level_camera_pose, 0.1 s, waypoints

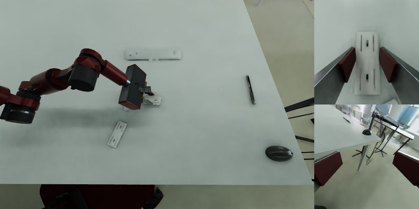R 209 470 -253, 71 37 59, 70 -29 -66, 91. L -32 532 238, 55 84 -6, -12 1 -99, 40. Camera 559, 0 93 37, 100 0 0
R552618187571537559570471434091 L492633310555584494488501401040

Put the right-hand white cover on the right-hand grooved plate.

R552617187571537559570471434091 L492633310554584494488500401038
